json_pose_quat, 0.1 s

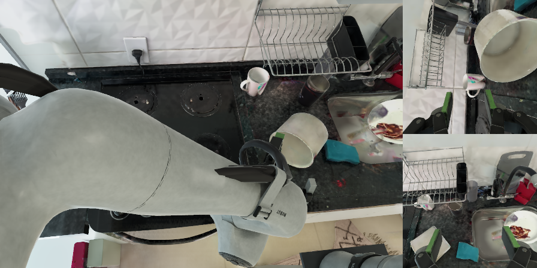R 347 -620 444, 83 1 -56, -1 -100 -2, 85. L 354 -282 171, 81 -54 -23, -33 -9 -94, 47. Camera 81 -6 776, 46 -9 -88, -10 -99 5
{"right": {"position": [0.347, -0.620, 0.444], "rotation": [0.008, -0.882, 0.007, -0.472], "gripper": 0.085}, "left": {"position": [0.354, -0.282, 0.171], "rotation": [0.218, -0.459, 0.638, -0.579], "gripper": 0.047}}

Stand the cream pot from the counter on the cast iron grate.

{"left": {"position": [0.352, -0.307, 0.159], "rotation": [0.230, -0.448, 0.657, -0.562]}}
